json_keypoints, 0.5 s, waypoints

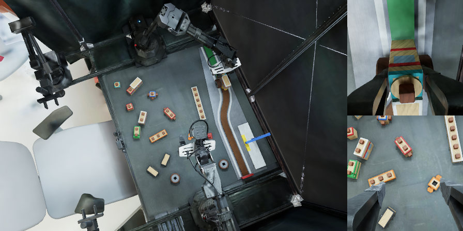R 7 -105 276, -1 69 -72, 97 -18 -18, 62. L 319 147 66, 0 -3 -100, 100 -4 0, 31. Camera -107 -197 1349, 8 18 -98, 93 -37 1
{"right": {"points": [7.8, -187.8, 362.6, -32.4, -97.7, 283.1, 46.6, -112.0, 268.7]}, "left": {"points": [318.8, 150.6, 186.4, 344.7, 146.5, 66.6, 293.6, 148.3, 66.4]}}

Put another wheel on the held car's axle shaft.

{"right": {"points": [7.7, -187.8, 362.5, -33.1, -97.6, 283.1, 46.9, -112.1, 268.5]}, "left": {"points": [319.3, 149.8, 183.5, 353.3, 145.4, 63.7, 286.0, 147.9, 63.4]}}
